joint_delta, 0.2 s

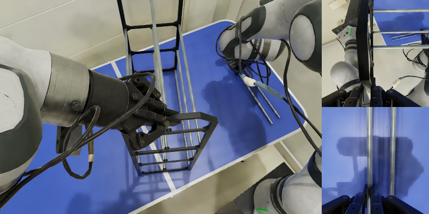R joints -10 25 -15 -134 17 157 -31, 452 -535 15, 0 1 -100, -16 -99 -1, 8. L joints 2 -29 -22 -127 -59 88 -75, 278 -64 494, -34 -67 -66, 88 -47 1, 12. Camera 143 47 918, 35 -23 -91, -55 -84 0

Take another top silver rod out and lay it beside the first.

R500500500501499499498494 L498501500502505489496488
